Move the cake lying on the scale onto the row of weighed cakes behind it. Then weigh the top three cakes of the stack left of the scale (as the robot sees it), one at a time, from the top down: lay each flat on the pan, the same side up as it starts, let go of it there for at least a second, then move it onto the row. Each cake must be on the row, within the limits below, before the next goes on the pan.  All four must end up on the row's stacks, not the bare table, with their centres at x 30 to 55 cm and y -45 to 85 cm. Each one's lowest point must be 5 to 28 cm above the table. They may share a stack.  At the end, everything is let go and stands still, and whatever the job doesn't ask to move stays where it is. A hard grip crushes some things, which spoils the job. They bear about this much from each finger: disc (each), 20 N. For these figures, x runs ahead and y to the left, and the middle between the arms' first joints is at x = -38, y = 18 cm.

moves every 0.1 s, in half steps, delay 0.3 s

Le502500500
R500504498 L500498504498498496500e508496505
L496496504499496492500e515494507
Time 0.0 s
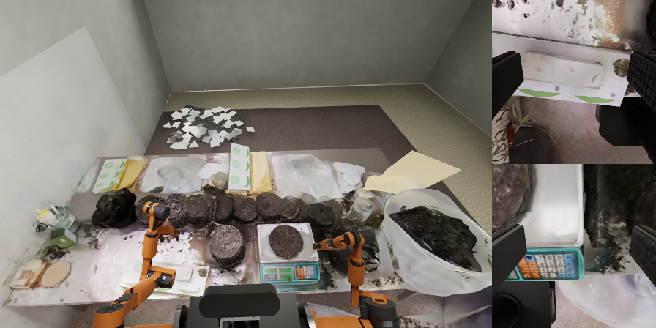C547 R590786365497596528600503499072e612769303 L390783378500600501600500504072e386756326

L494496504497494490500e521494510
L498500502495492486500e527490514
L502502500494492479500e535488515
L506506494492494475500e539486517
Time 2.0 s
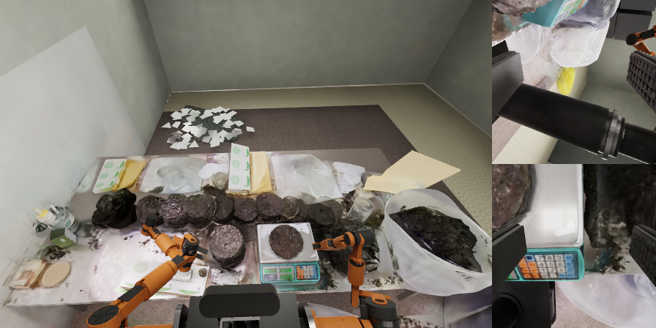C547 R590786365497596528600503499072e612769303 L447783356592529474530405500072e430737335

L529482492501504488500e514488501
L512492497e506494500
L504496500
L502496500
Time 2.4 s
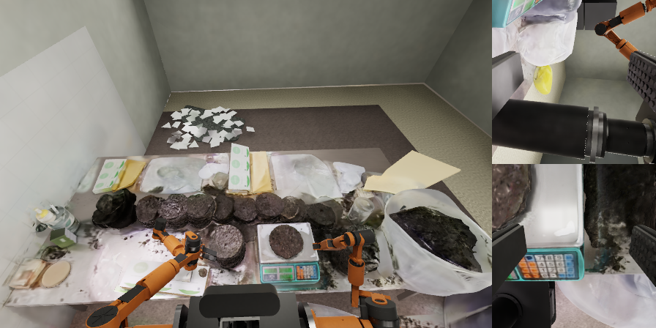C547 R590786365497596528600503499072e612769303 L458778353595515471514401497072e435734336

hold
L502496500
L502496500
hold
L502502498500498500500e504500498
L506508498500496498500e504502496
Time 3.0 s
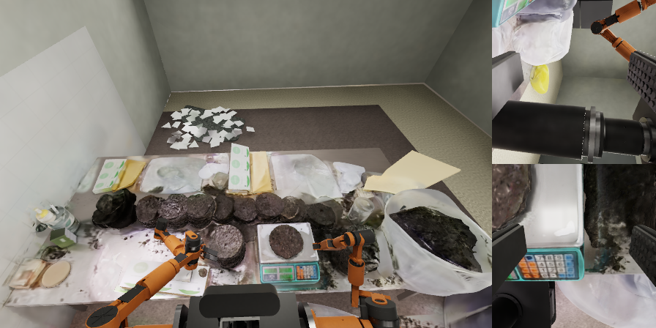C547 R590786365497596528600503499072e612769303 L458777353595514471514401497072e435733336

L510516497500492496500e502504496
L512522495500488494500e502506494
L517530493499486490500e500510494
L521536492499482490500e499512492
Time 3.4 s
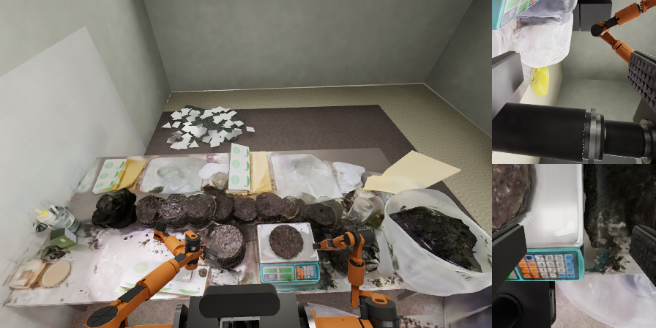C547 R590786365497596528600503499072e612769303 L459779353596513474512401497072e435734335

L525542488499478490500e503512490
L529546484499476490500e501514490
L533548483499474490500e501514490
L540548481499472490500e501514490
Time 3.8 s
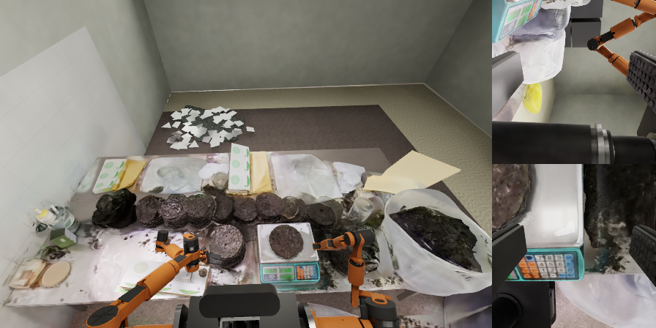C547 R590786365497596528600503499072e612769303 L464786351599505487505400498072e436736334

L544548477497472492500e501514488
L548548476497472492500e501516488
L554546474498470494500e499516490
L558542474496470496500e499512492
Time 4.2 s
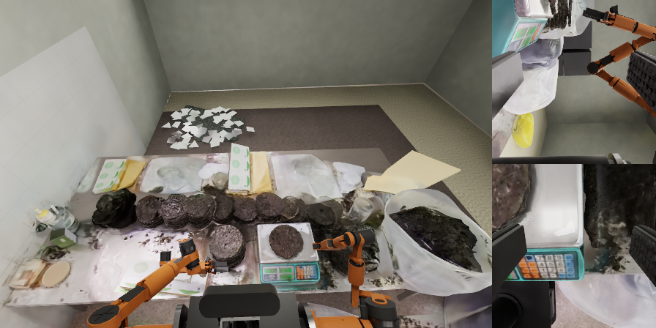C547 R590786365497596528600503499072e612769303 L473797346600498508498400499072e436739331

L562534477496472496500e499514492
L564528479496472498500e499514492
L566524483496472498500e496514494
L567518489496474500500e494514496
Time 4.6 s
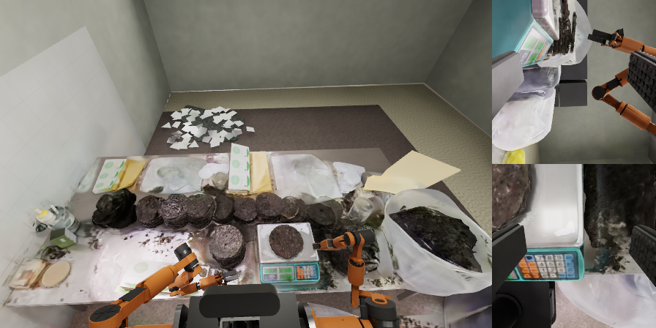C547 R590786365497596528600503499072e612769303 L486806341595495531495400498072e436742329

L565512493496476500500e494510498
L564506499496478500500e492512497
L562502505496480502500e492510499
L555496512498480504500e492508499
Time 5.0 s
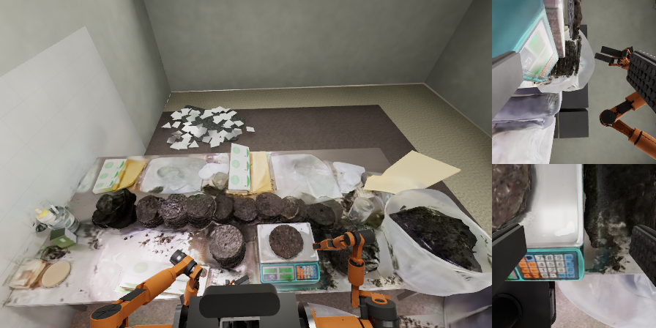C547 R590786365497596528600503499072e612769303 L500810338587495549495400499072e435744328

L551494516498482504500e492510499
L545492520498484502500e492510497
L538490523500486502500e492510497
L532492523500488502500e492508497
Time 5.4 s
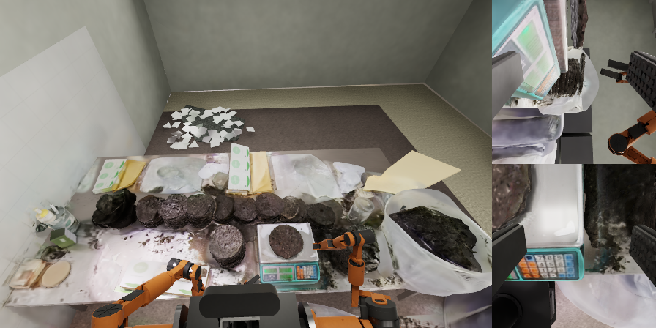C547 R590786365497596528600503499072e612769303 L513810341579498562498400500072e434746328

L525492520498490502500e492508499
L519494517500492502500e494506500
L513494515e496504500
L508496507500498500500e498502500
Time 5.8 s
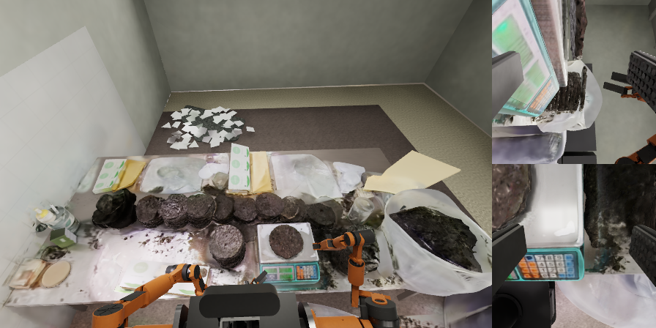C547 R590786365497596528600503499072e612769303 L520808346573500569500400500072e432748327

Le500500500
hold
hold
hold
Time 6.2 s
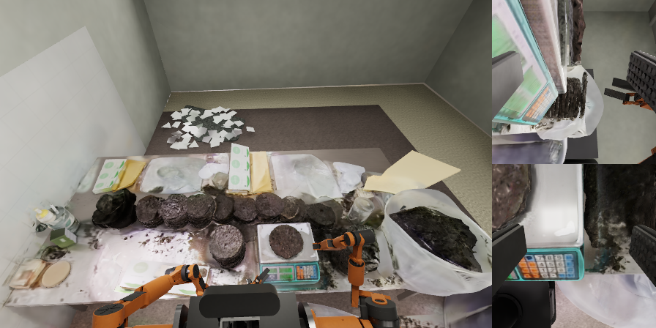C547 R590786365497596528600503499072e612769303 L522808347571500570500400500072e431749327

hold
R498500504500498500500e500500502
R495504518500488500500e500498504
R489510535502478502500e502496506
R482514551504472502500e503496510
R477518560504464502500e503494514
R475520568506460504500e503492516
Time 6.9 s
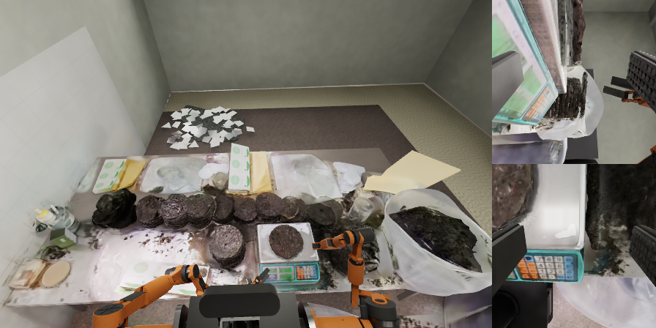C547 R589787368495596528600504506072e612769303 L522808347571500570500400500072e431749327

R474524574510458505500e505492516
R476528578512458505500e505490516
R476528578512460505500e502490520
R478528575512462505500e502488520
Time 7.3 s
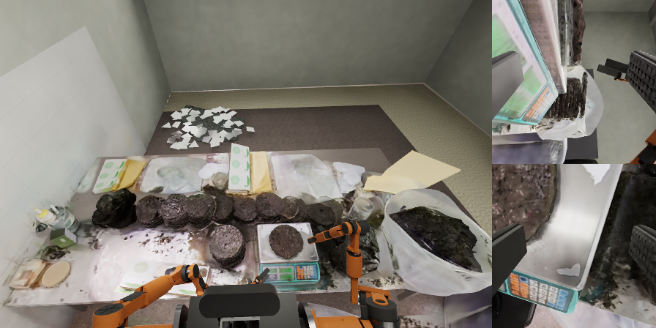C547 R584791382484594529594505535072e612768306 L522808347571500570500400500072e431749327

R482528571514466505500e505490518
R487526565514472503500e505490514
R492524556514476503500e503492514
R494520546512480503500e501494510
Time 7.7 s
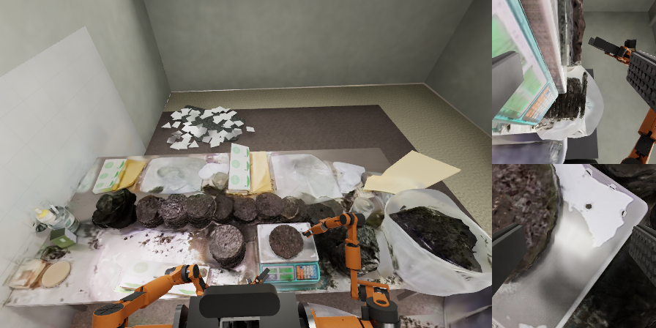C547 R578798400470590531575502566072e613765310 L522808347571500570500400500072e431749327

R498516532508488501500e501494508
R499508518504494500500e502496506
R500504506e502498502
R500500502
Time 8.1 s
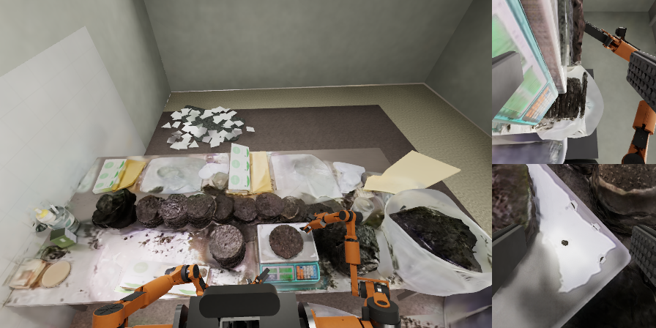C547 R577803410464587534565497576072e613764313 L522808347571500570500400500072e431749327

hold
hold
hold
hold
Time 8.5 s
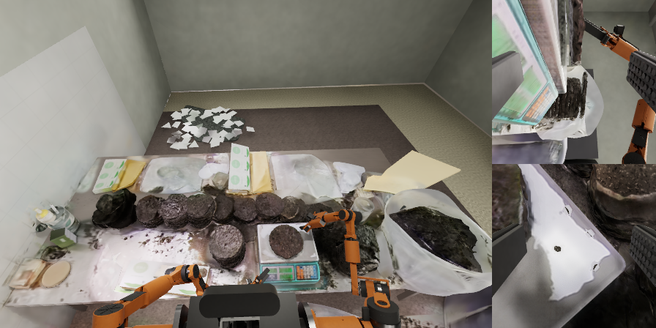C547 R577803411463587534564497577072e612764313 L522808347571500570500400500072e431749327

R489508511504498506500e490504499
R465522533509492519500e468510500
R448534544512490527500e454512500
R455530533510494521500e462512497
R481514513503500508500e482506497
R496504500
hold
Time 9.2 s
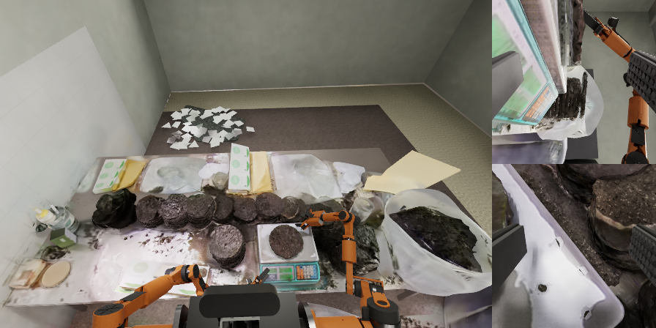C547 R569808419450578538559499581072e608765314 L522808347571500570500400500072e431749327

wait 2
R492498493
R489500485
R487500483
R487502481
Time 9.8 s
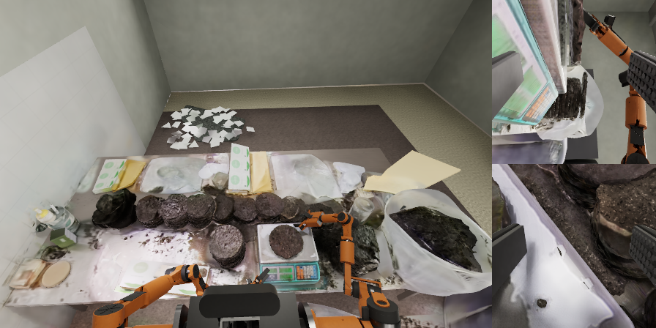C547 R568808419449577539560499580072e606766312 L522808347571500570500400500072e431749327

R487500483
R487500483
R485502481
R485502481
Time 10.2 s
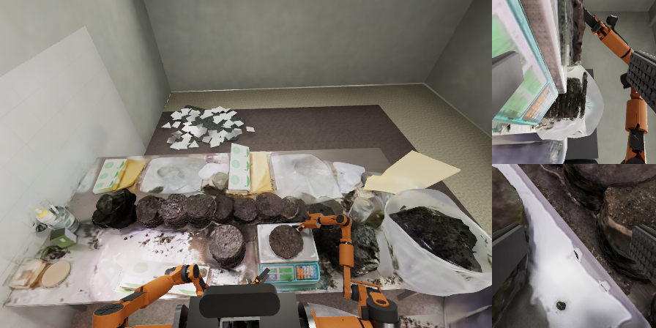C547 R566808416449577539560499580072e605768310 L522808347571500570500400500072e431749327

R487502481
R487500483
R487500483
R487502481
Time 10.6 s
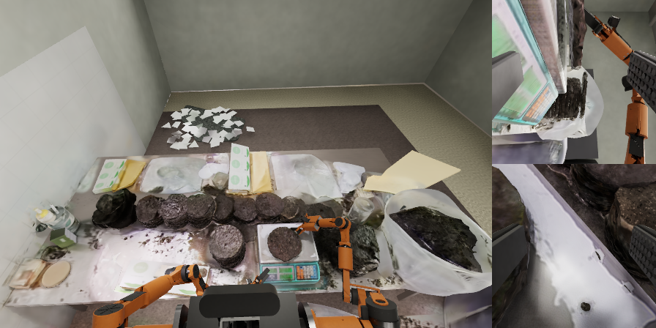C547 R563808412449577539560499580072e604769307 L522808347571500570500400500072e431749327

R487502481
R487502481
R487500483
R485500483
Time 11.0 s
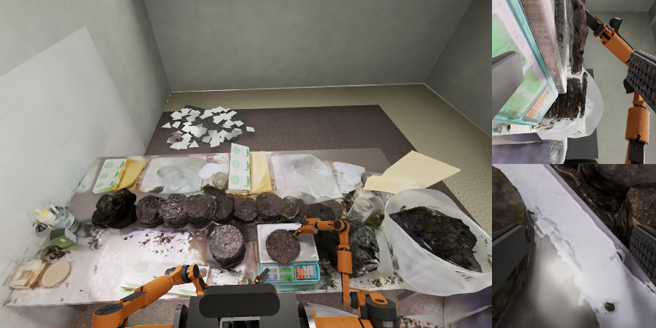C547 R560808408449577539560499580072e603771303 L522808347571500570500400500072e431749327

R485500481
R487502481
R493502489
R493502491
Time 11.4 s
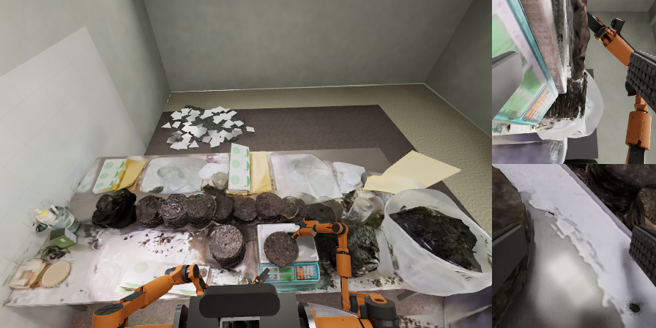C547 R557808404449577539560499580072e602773300 L522808347571500570500400500072e431749327

R491500487
R493500489
R496500494
hold
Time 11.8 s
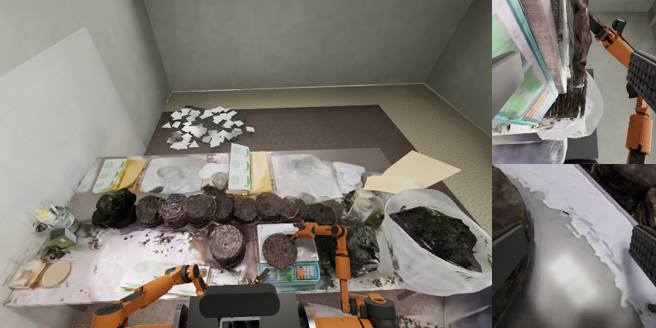C547 R555808402449577539560499580072e601773298 L522808347571500570500400500072e431749327

R502490502
R504480504
R504476506
R504476506
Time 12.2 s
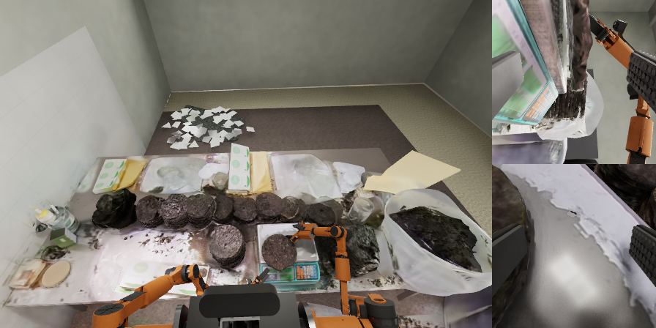C547 R555808401449577539560499580072e601774298 L522808347571500570500400500072e431749327

R504476504
R504476506
R504486504
hold
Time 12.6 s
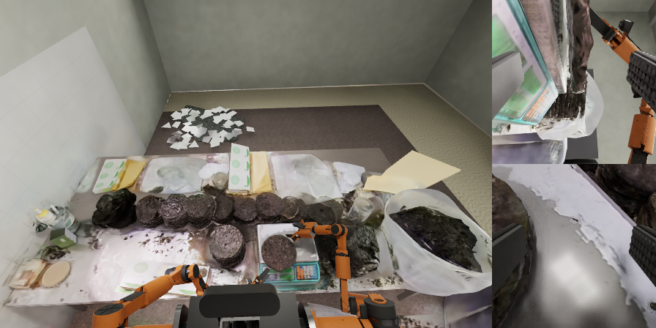C547 R555804401449577538559500580072e601773300 L522808347571500570500400500072e431749327

hold
hold
R496492504500500500495 L508502503500498500495
R493482508502500500495 L516502505500498500495
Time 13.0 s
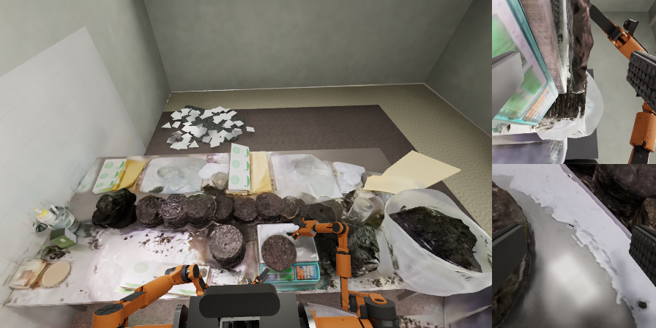C547 R555802402449577538559500580072e601772302 L522808347571500570500400500072e432749327

R495478510502500500493 L517502507500500500493
R495478510500500500493 L515502511500500500493e490506501
R493478512500500500493 L515500513500500500493e484508501
R493480512500500500493 L513500513498500500493
R495480510500500500493 L513500513500500502493
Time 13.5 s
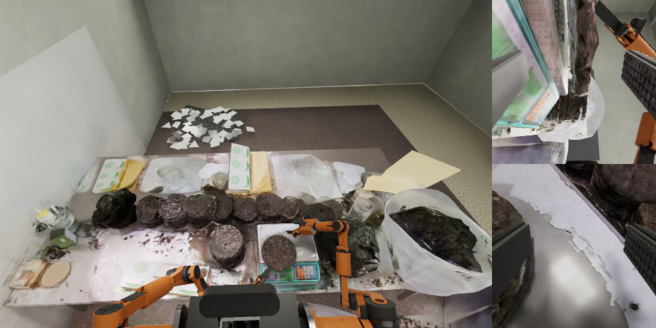C547 R555798403449577539560499580063e601771304 L526808349571500571500400500063e432749327

R495478510500500500493 L515500513500500500493
R495478510500500500493 L515500515500500500493e492506499
R493480510500498500493 L513500515500500500493e488508499
R493480510500498500493 L506500506500500500493
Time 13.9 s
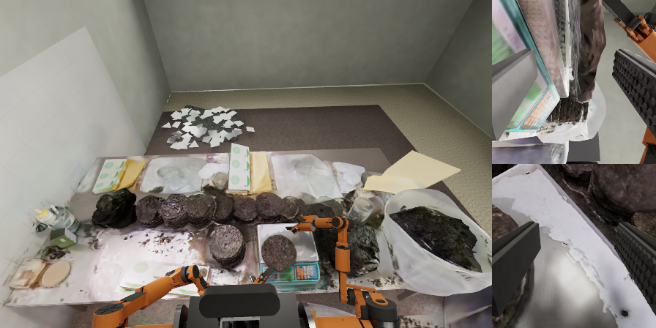C547 R554793406449577539560500580053e601769308 L528809352571501571501400500053e431750327

R495478510500500500493 L502502500500500500493
R495478510500500500493 L500500500500500500493
R493480510500500500493 L500500500500500500493
R493480510500500500493 L500500500500500500493e482512497
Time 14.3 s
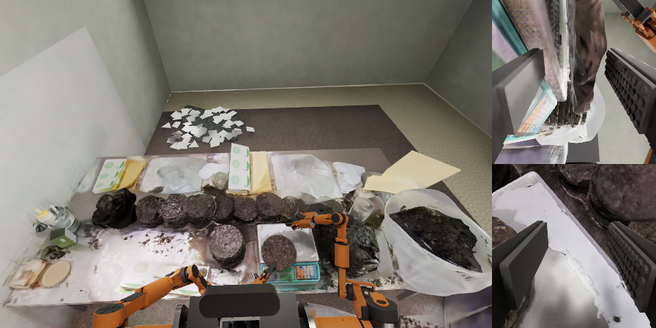C547 R552788408449577538559499580043e600767312 L530808354570500571500400500043e430751326

R493480510500500500493 L500500500500500500493e480514496
R495478510500500500493 L498502500500500500493
R495478510500500500493 L500500500500500500493
R493480510500500500493 L500498500500500500493
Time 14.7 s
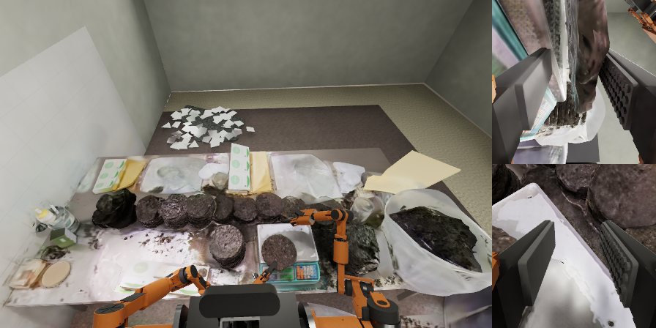C547 R551784410449577538559499580032e599765316 L530808354570501571501400500032e429751326

R493480510500500500493 L500500500500500500494
R495478510500500500493 Le482512495
R495480510500500500493 Le482512497
R498488506500500500493
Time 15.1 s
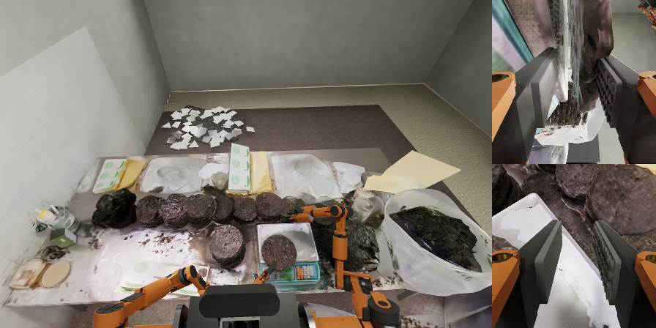C547 R550779412449577538559500580021e598763320 L530808354571501571500400501024e428752326

R496490506500500500494
R495486508500500500495
R496486506502500500495
R496486506500500500495 L500488500
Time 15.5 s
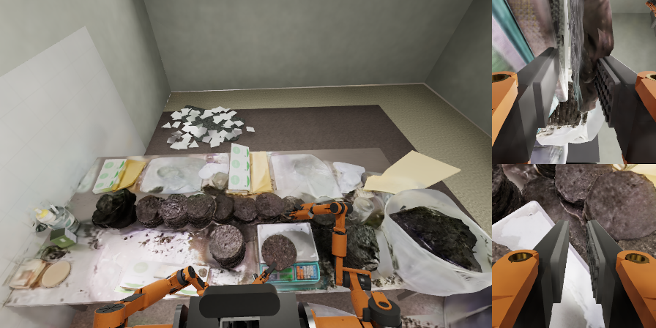C547 R549776413449577538560500580011e597761322 L530808354570501571500400501024e426753326

R495482510 L500478500e479500508
R495478512 L500474500e477500510
R495478510 L498476502
R493480510 L500474502
